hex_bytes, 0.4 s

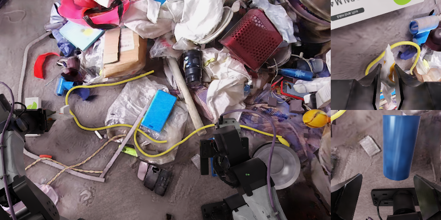R 164 931 120, -8 92 38, 100 6 7, 86. L -377 965 277, 4 87 48, 2 -49 87, 19. Camera 1040, 0 96 30, 100 0 0

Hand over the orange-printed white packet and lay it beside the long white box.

8008008007FF80C7F600E7FF7FF7FE80C7F67FBFFF
